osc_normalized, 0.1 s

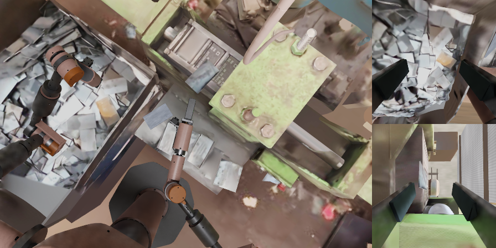R 546 48 284, 96 29 -1, 0 0 100, 56. L 448 422 215, 1 2 -100, 1 -100 -2, 78. Camera 404 -13 1329, 7 4 -100, 51 -86 0

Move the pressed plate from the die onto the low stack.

[-0.012, 0.011, -0.001, 0.000, -0.008, 0.006, -0.44, 0.000, 0.000, 0.000, 0.000, 0.000, 0.000, -1.00]
